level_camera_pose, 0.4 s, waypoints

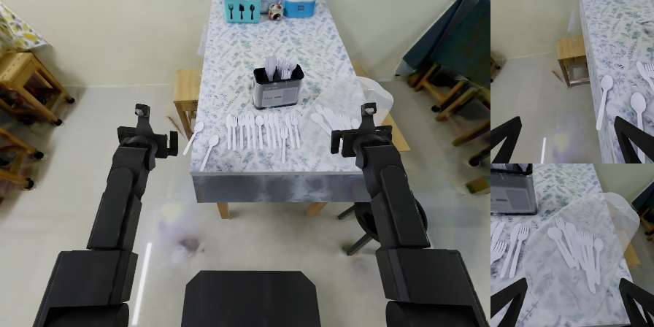R 311 498 395, 11 52 85, 98 -17 -2, 99. L -258 499 393, -8 51 86, 99 15 0, 99. Base. Camera 652, 0 86 50, 100 0 0
R578625349511552585598483498099 L435625348492551586599515500099 B500500500

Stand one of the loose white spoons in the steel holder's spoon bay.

L432625346492551586599515500099 B510483500
